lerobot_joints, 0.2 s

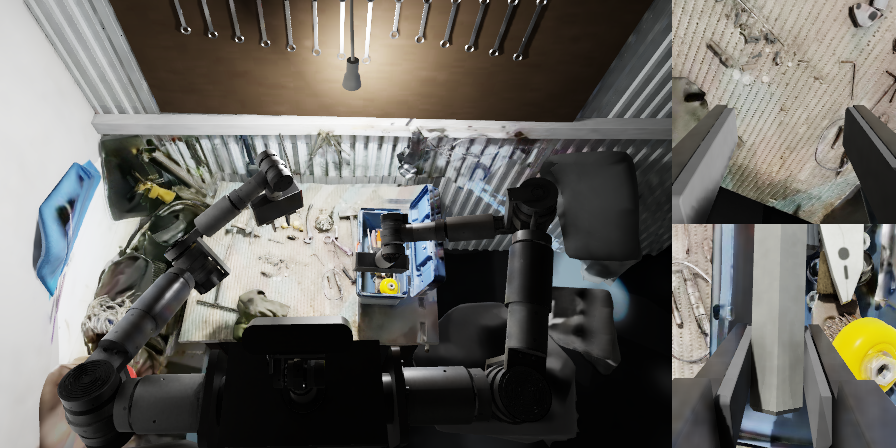R joints 9 75 -18 -102 77 68 93, 431 -186 165, 31 7 -95, -4 -100 -9, 17. L joints -153 -104 142 -65 -45 113 -88, 552 99 241, -2 -1 -100, 47 -89 0, 40. Camera -138 -50 1319, 54 -2 -84, -3 -100 1
{"right_j1.pos": 9.1, "right_j2.pos": 74.6, "right_j3.pos": -18.2, "right_j4.pos": -101.8, "right_j5.pos": 76.7, "right_j6.pos": 67.6, "right_j7.pos": 93.4, "right_grip.pos": 22, "left_j1.pos": -153.3, "left_j2.pos": -103.9, "left_j3.pos": 142.0, "left_j4.pos": -64.7, "left_j5.pos": -45.3, "left_j6.pos": 112.8, "left_j7.pos": -88.1, "left_grip.pos": 50}

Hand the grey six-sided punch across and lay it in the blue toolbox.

{"right_j1.pos": 1.1, "right_j2.pos": 76.4, "right_j3.pos": -22.2, "right_j4.pos": -96.6, "right_j5.pos": 72.3, "right_j6.pos": 62.9, "right_j7.pos": 92.9, "right_grip.pos": 1, "left_j1.pos": -153.3, "left_j2.pos": -103.9, "left_j3.pos": 142.0, "left_j4.pos": -64.7, "left_j5.pos": -45.3, "left_j6.pos": 112.8, "left_j7.pos": -88.1, "left_grip.pos": 50}
